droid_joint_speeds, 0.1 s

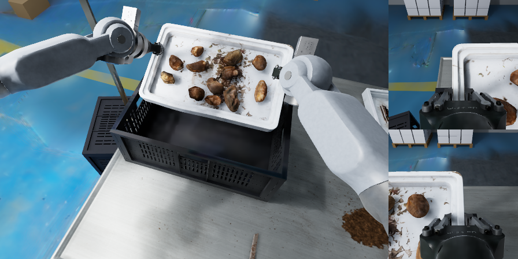R joints 34 57 -75 64 121 -32 33, 825 -238 338, 77 1 -64, 1 -100 0, 27. L joints -35 -56 77 -66 -127 29 -38, 820 208 334, 77 0 -64, 1 -100 0, 27. Camera 184 -133 869, 53 17 -83, 31 -95 0

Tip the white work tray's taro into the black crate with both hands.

[0.01, 0.19, -0.18, -0.31, -0.15, 0.36, -0.29, 1.00, 0.09, -0.08, 0.04, 0.22, 0.39, -0.35, 0.36, 1.00]
